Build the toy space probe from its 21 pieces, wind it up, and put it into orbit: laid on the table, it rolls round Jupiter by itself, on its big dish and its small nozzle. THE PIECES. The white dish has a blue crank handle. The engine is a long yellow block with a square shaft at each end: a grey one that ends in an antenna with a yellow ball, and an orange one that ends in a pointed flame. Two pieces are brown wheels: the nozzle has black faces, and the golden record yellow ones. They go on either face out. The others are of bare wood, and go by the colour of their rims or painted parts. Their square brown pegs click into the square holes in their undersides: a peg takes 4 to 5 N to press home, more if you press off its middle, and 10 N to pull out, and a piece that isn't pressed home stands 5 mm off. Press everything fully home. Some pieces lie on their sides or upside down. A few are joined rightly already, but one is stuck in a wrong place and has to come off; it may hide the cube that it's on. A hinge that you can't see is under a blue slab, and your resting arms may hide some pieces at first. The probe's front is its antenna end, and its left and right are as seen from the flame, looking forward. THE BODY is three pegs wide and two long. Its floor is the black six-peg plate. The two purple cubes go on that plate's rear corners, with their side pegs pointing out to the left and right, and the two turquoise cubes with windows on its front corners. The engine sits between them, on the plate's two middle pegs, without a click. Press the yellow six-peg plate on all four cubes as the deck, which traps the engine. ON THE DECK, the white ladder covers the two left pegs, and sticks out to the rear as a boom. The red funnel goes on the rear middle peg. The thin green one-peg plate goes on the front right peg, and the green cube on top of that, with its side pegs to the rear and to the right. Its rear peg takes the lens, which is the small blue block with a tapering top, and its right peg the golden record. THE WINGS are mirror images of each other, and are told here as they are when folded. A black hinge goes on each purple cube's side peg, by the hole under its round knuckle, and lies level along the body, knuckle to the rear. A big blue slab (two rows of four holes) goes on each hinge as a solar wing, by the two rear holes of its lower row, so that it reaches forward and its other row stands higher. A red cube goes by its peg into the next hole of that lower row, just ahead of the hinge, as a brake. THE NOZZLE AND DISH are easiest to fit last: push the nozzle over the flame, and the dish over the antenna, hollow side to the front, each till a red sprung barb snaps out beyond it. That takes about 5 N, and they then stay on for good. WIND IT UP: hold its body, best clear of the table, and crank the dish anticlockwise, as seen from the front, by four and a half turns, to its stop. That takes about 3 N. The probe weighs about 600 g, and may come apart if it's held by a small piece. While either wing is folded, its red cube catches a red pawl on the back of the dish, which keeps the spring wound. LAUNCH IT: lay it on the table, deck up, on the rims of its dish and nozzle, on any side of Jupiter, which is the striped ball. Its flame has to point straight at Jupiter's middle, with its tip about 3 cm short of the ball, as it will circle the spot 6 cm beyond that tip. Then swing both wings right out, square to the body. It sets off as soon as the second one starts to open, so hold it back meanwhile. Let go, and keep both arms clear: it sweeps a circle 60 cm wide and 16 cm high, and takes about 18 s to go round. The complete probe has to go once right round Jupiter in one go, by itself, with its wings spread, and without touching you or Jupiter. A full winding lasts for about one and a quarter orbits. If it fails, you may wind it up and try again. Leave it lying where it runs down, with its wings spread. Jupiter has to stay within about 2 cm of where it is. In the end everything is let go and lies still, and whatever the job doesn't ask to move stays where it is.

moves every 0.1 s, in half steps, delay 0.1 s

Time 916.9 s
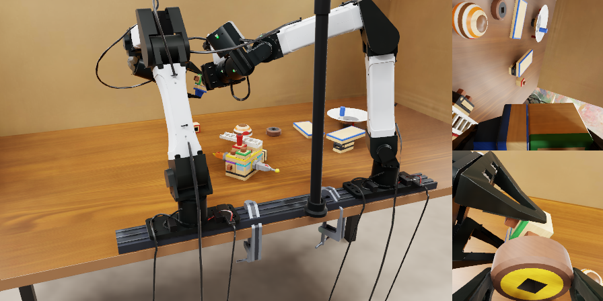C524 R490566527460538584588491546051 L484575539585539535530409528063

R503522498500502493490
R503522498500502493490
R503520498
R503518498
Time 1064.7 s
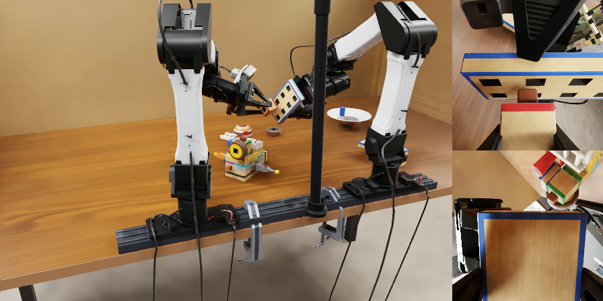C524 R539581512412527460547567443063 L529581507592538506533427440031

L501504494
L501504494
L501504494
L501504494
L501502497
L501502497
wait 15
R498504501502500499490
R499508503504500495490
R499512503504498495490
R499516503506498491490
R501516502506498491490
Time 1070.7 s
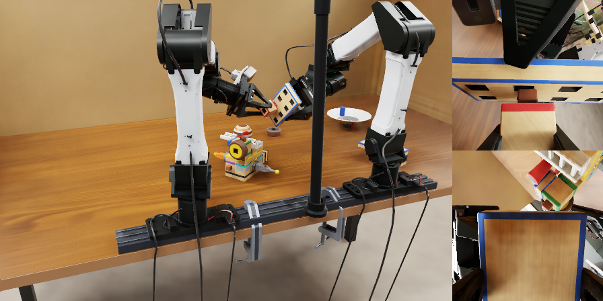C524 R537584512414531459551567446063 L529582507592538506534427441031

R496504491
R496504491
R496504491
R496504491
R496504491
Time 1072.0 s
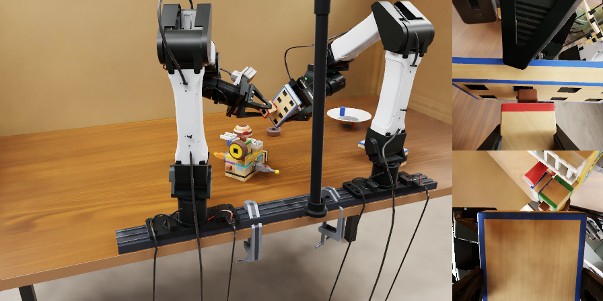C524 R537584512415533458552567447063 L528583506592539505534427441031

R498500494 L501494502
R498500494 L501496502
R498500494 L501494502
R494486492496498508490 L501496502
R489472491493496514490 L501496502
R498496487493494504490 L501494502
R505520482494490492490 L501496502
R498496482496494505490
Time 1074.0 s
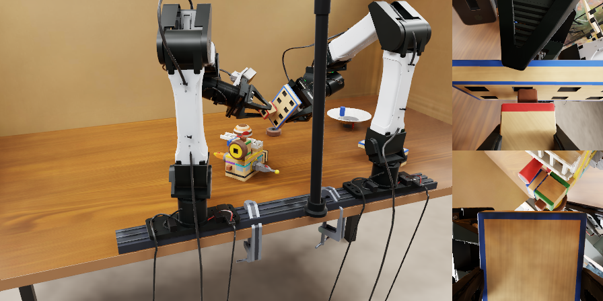C524 R537585511417533455554564446063 L528583506592539505535426442031

R497494485497498507490 L503492505
R497494485497498507490 L503492505
R499492484497498507490 L503492505
R499494484497498507490 L503492505
R499494484497498507490 L503492505
R499494484497498507490 L503492505
R499492484497498507490 L503492505
R499492484497498507490 L503492505
R499494484497498507490 L503492505
R497494485497498507490 L503492505
R493474490497500514490 L503492505
R489456495497502524490 L503492505
R498488489498498508490 L503492505
R511522480499494491490 L503494505
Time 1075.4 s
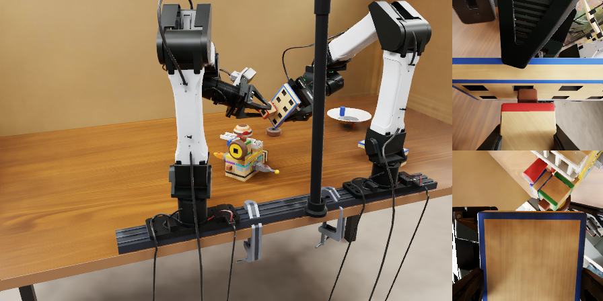C524 R536584512416531456553566446063 L528583506592539505535427442031

R513532479501494487490 L503494505
R500496483499496506490 L504494507
R490458485494500523490 L504492507
R498488482496498508490 L504492507
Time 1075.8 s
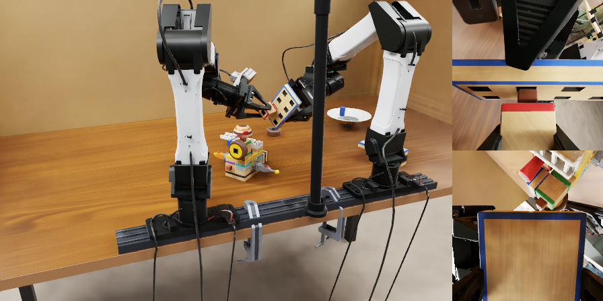C524 R537584511417532455554565446063 L528583506592539505535426442031

R506512477497496495490 L504492507
R510526476498494489490 L504492507
R504500473493496500490 L504492507
R495472472490498514490 L504492507
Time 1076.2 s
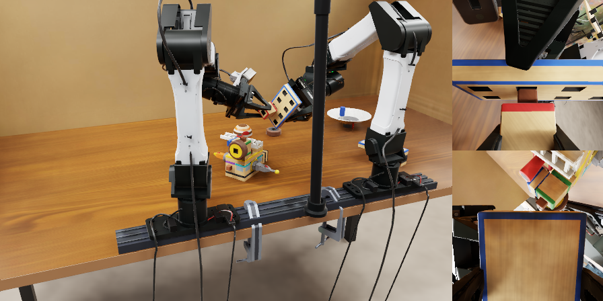C524 R537584511417532455554565446063 L528583506592539505535426442031

R494478477492498513490 L504492507
R495484479495498511490 L504492507
R496490483497498509490 L504492507
R497496485498498508490 L504492507
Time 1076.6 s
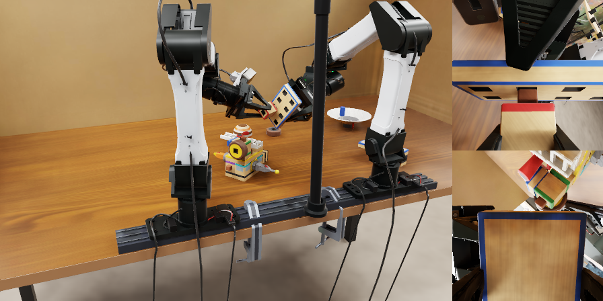C524 R537584511417533455554564446063 L528583506592539505535426442031

R498498487500498507490 L504492507
R498498487499498506490 L504492507
R498496487497498507490 L504492507
R498496487497498507490 L504492507
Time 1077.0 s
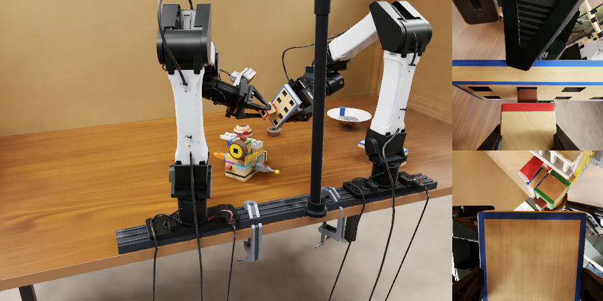C524 R537584511417533455554564446063 L528583506592540505535427442031

R498496487497498507490 L504492507
R498496487497498507490 L504490507
R498496487497498507490 L504492507
R498496487497498507490 L504492507
R498496487497498507490 L504490507
R498496487497498507490 L504492507
R498496487497498507490 L504492507
R498496487497498507490 L504492507
R498496487497498507490 L504492507
R498496487497498507490 L504492507
R499496488 L504490507
R499496491498498504490 L504492507
R498498497501500504490 L504490507
R499498503502502503490 L504492507
R502496503501504504490 L504492507
R506496505502506506490 L504492507
R510494508501508509490 L504490507
R514492507500510510490 L506490505
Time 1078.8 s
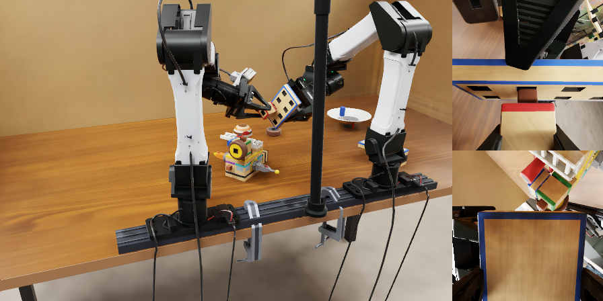C524 R536584511416533456554565447063 L528583506592540506535427442031

R514492507500510510490 L506490505
R514494507501510509490 L503492505
R513496505500508507490 L503494505
R513496505500508507490 L503494505
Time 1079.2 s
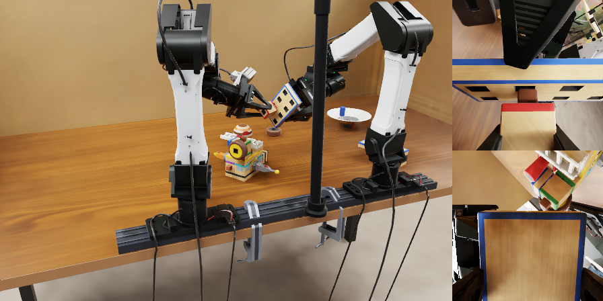C524 R537584511415530457551567446063 L528583506592538506534427441031

R512496507501508504490 L502496506
R512496507501506504490 L502496506
R511496505501506504490 L502496506
R512496507502506506490 L502496506
R512496507502506506490 L502498506
R512496507502506506490 L502496506
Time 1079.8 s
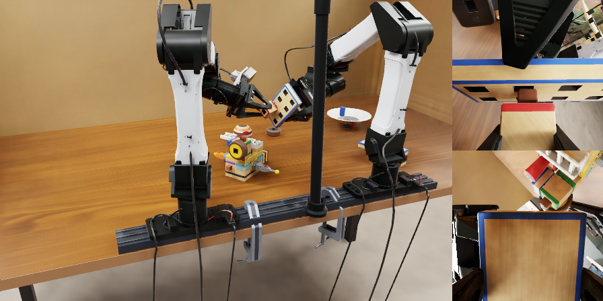C524 R537584511415530457551567446063 L528583506592538505534427441031

R512496507501508504490 L502498506
R512496507501508504490 L502498506
R512496507501508504490 L502498506
R511496505501508504490 L502498506
R511496505499508503490 L502498506
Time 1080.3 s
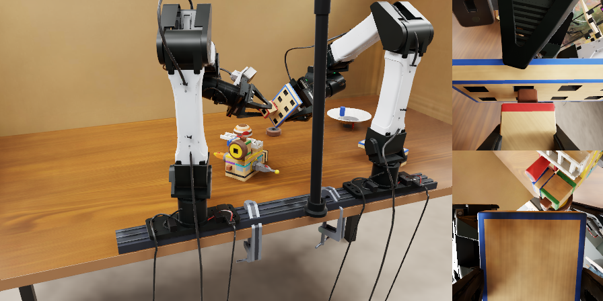C524 R537584511415530457551567446063 L529582506592538505533427441031

R511496505498506504490 L501498504
R518496505498508504490 L501498504
R522494507499512506490 L501498504
R521494510500512507490 L499498506
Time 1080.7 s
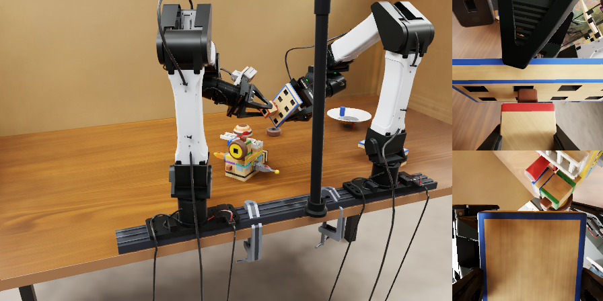C524 R537584511415530457551567446063 L529582506592538505533427441031

R517494508500510507490 L497500507
R514494507502508506490 L498502504
R508496504503504505490 L498504504
R502498503502502503490 L497504502
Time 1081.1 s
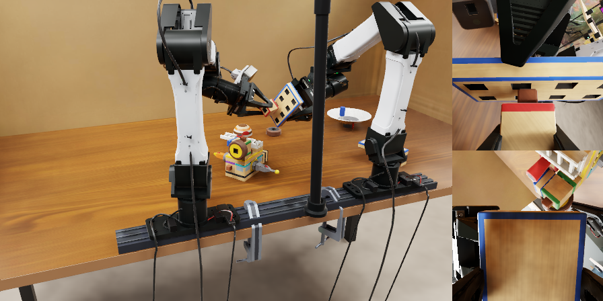C524 R538584512414529459549567444063 L529582506593537505533427440031

R502498503 L497504502
R503498505 L497504502
R503498505 L497504502
R503498505 L497504502
R503498505 L497504502
R506498505 L497504502
R506498505 L498504501
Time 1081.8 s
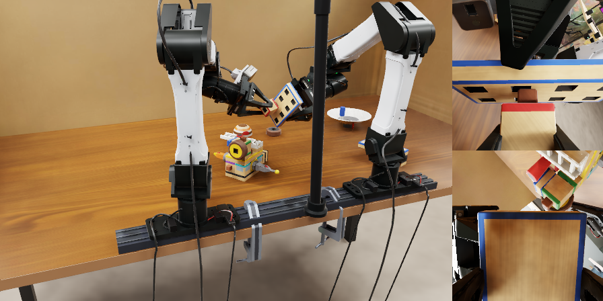C524 R538584512414529459549567445063 L529581506593537505533427440031

R506498505 L498504501
R506498505 L498504501
R506498505 L497504499
R506498505 L497504499
R506498505 L497504499
R504498502 L497504499
R504498502 L497504499
R504498502 L498504501
R504498502 L498504501
R504498502 L498504501
R504500502
R504500502
R504498502
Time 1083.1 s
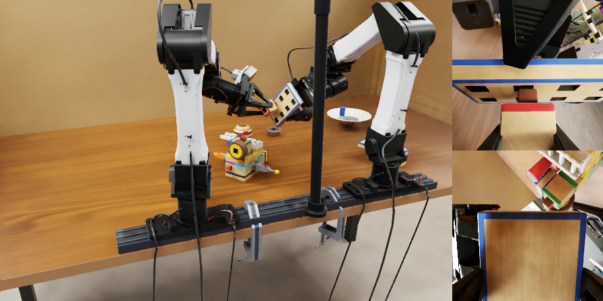C524 R538584512413529459548568445063 L529582507593537505533427440031

hold
hold
hold
hold
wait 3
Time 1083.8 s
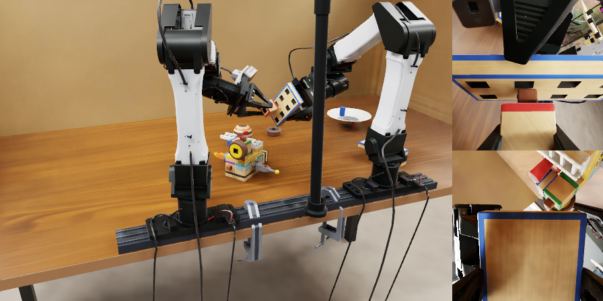C524 R538583512413528460548568444063 L529582507592538505533427440031

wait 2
R501500497
R501500497
R501502494
R500504493499498498490
R500504493
R500502493
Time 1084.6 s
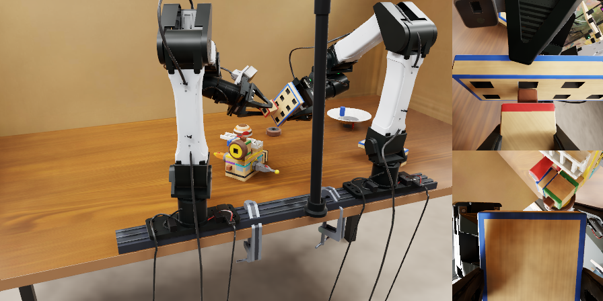C524 R538583512413528460547568445063 L529582507592538505533427440031

R497504492499496498490
R496504493
R494504492
R493504493499496498490
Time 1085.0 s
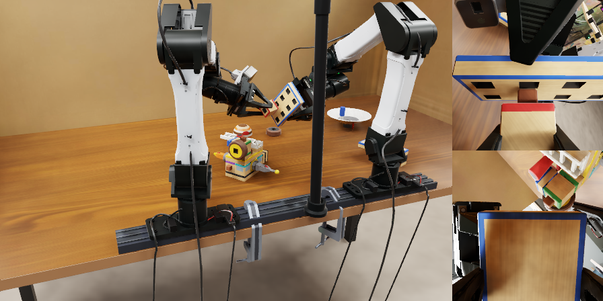C524 R538583512413528460548568445063 L529582507592538505533427440031

R493504490496494498490
R492504488496494498490
R492504491499494498490
R491504494
R491504494
R492504496
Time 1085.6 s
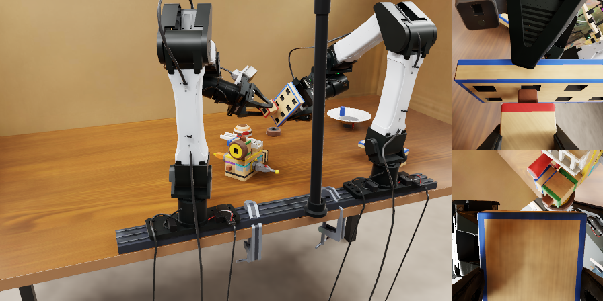C524 R538583511413528459548568445063 L529582507592538505533427440031

R494504495
R494504495
R492504496
R492504496
R494504495
R494504495
R494504495
R494504495
R494504495
R495504496
R495504496
R494504499
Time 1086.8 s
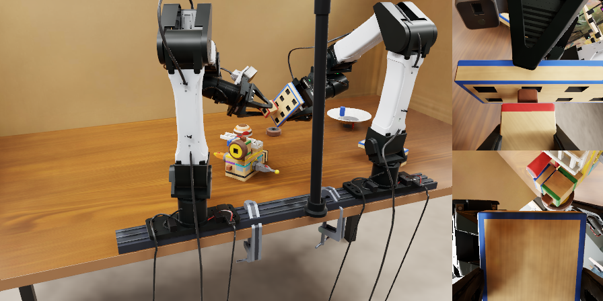C524 R538583511413528459549568445063 L529582506592538505534427441031

R494504499
R496504498
R495502496
R494502499
R496502498
R495502496
R494502499
R496502498
R496506493498498497490
R495510489498500494490
R494510495
R495506496498500497490
R498516489497498492490 L503496498
R503526479497496488490 L503496498
